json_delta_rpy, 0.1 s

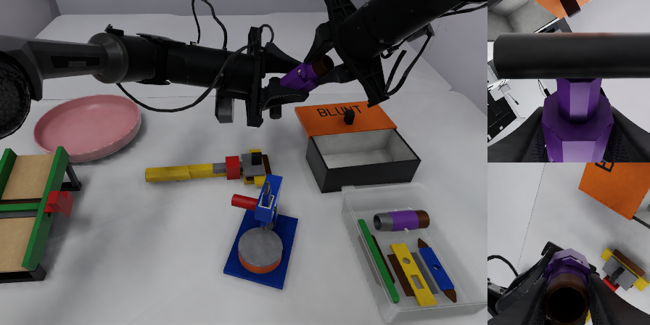R 441 -148 205, 57 35 -74, -63 -38 -67, 30. L 462 -124 171, 6 -97 -22, 88 -5 47, 42. Camera -2 -16 427, 74 -4 -67, -5 -100 0

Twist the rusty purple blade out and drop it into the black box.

{"right": {"rotation": {"roll": -1.3, "pitch": -1.8, "yaw": 2.1}, "grip": 0.00}, "left": {"grip": 0.00}}
